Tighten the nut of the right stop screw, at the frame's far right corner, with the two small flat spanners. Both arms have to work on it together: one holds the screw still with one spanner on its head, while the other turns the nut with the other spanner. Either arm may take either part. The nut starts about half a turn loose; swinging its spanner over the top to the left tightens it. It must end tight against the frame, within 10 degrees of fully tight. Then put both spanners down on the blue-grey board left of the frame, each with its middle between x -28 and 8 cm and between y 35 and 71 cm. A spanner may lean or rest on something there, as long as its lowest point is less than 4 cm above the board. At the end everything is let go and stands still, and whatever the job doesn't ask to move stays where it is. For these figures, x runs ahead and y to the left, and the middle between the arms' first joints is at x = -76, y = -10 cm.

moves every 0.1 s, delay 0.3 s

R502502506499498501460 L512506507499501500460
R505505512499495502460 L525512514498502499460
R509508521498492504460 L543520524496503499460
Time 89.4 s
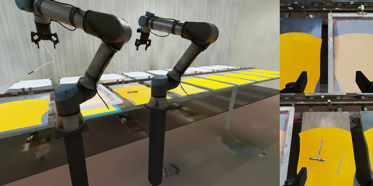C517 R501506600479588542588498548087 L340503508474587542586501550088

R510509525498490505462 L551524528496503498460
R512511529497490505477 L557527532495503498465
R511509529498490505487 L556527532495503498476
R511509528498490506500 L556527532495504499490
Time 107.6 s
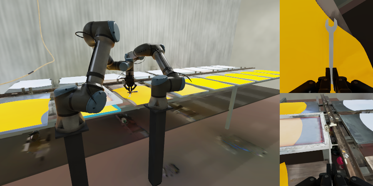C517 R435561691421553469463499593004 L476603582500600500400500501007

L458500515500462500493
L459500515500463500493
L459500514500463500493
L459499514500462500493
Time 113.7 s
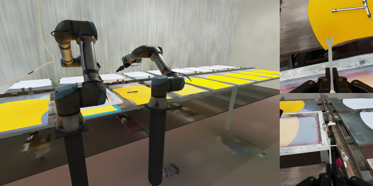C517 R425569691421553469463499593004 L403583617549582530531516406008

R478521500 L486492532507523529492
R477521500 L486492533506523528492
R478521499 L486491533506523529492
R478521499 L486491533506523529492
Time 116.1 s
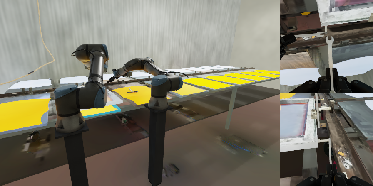C517 R395603690421553469463499593004 L379572677461570559411486457008

hold
R500501500
R500502500
R500503500
R500503501
R500503501
R501502501
R501502500
R501502500
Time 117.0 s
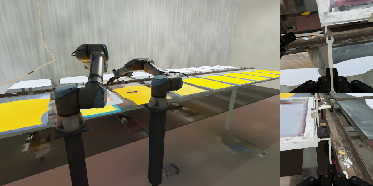C517 R395604690421553469463499593004 L379572677461570559411486457008

R501502500
R500502501
R499502501
hold
R498500500
R497499500
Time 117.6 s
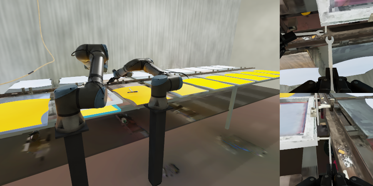C517 R395605690421553469463499593004 L379572677461570559411486457008

R498499500
R498499500
R498500500
R498500500
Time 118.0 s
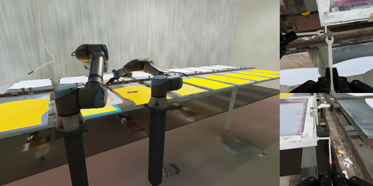C517 R395605691421553469463500593004 L379572677461570559411486457008

R498499499
R498499499
R498499499
R497498499
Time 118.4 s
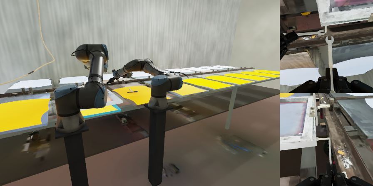C517 R394605691421553469463499593004 L379572677461570559411486457008

R497498499
R496498499
R496499498
R496499498
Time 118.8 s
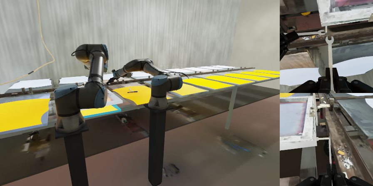C517 R394606690421553469463500593004 L379572677461570559411486457008

hold
R498500499
R497500499
R497500499
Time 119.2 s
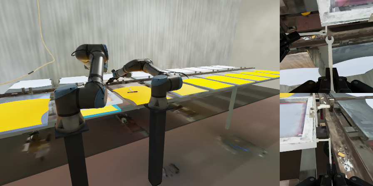C517 R393605690421553469463499593004 L379572677461570559411486457008

R498500500
R498500500
R497500499
R498500499
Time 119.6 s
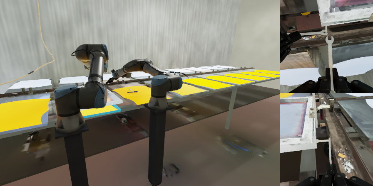C517 R392605690421553469463499593004 L379572677461570559411486457008

hold
hold
hold
hold
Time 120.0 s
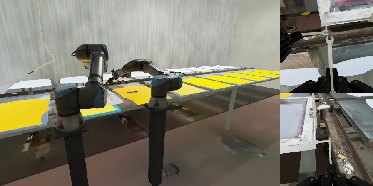C517 R391605689421553469463499593004 L379572677461570559411486457008

L504504502498500504492
L508507504497500507492
L514513507494500512492
L517517508493500514492
L519519509491500516492
L519520508492500516492
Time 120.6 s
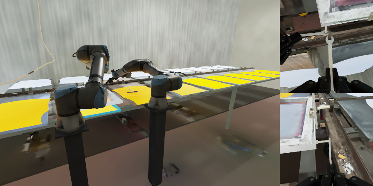C517 R391605689421553469463499593004 L380573678457569558412480457008

L514519506493500514492
L509519504495500511492
L503512502497500506492
L502507501
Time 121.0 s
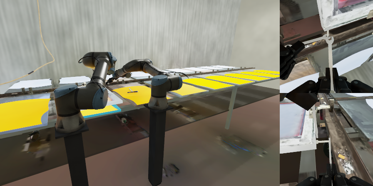C517 R391605689421553469463499593004 L386579681443565551418459460008

L501502500
L501502500
L500502500
hold
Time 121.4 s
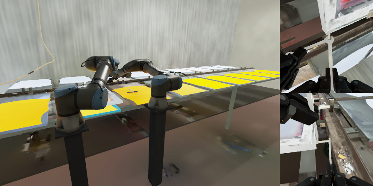C517 R391605689421553469463499593004 L388583681439562549421452462008

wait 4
L500501500
L500501499
L499502499
L499502499
L499500500
L499501500
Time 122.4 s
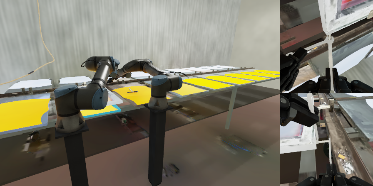C517 R391605689421553469463499593004 L388584681439562549421452462008

L499502499
L498503499
L498503499
L498501500
hold
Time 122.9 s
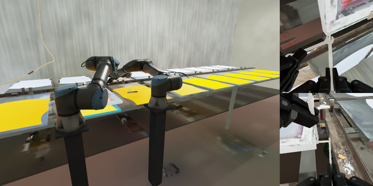C517 R391605689421553469463499593004 L388584681439562549421452462008

L499503499
L499503499
L499503499
L499502500
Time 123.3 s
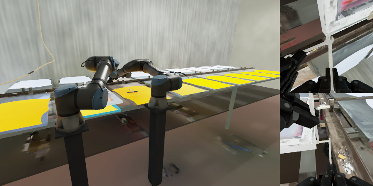C517 R391605689421553469463499593004 L387585681438562549421452462008

L499503499
L499502499
L499503499
hold
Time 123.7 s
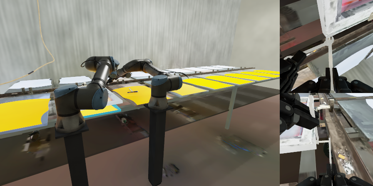C517 R391605689421553469463499593004 L387585681438562549421452462008

L499501500
L499502499
L499503499
L499503499
L500501500
L499502499
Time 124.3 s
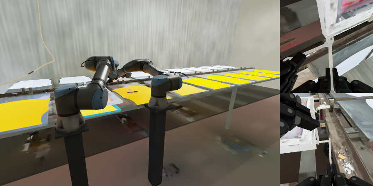C517 R391605689421553469463499593004 L386586681439562549421452462008

L499502499
L499503499
L499501500
hold
hold
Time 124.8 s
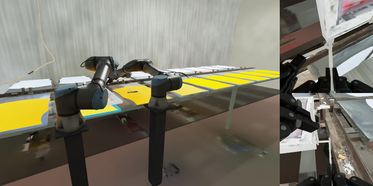C517 R391605689421553469463499593004 L386587680439562549421452462008

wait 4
L497499498502500495492
R500501500 L494497497505500490492
L489493494509500483492
L486491493510500480492
L484492492511500477492
L483493493511500477492
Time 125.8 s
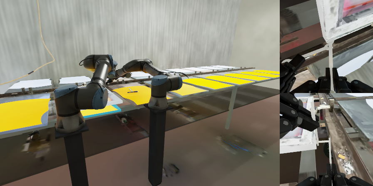C517 R391605689421553469463499593004 L384588679444565551418460460008

L483495492511500477492
L483497492511500477492
L483498492511500477492
L483500492511499477492
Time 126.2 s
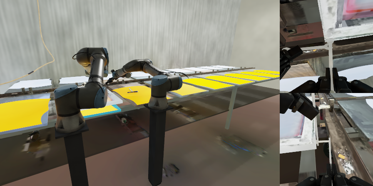C517 R391606689421553469463499593004 L378586677463571560410490457008

L484502492511500478492
L484503492511500478492
L484505492511500477492
L484506492511500477492
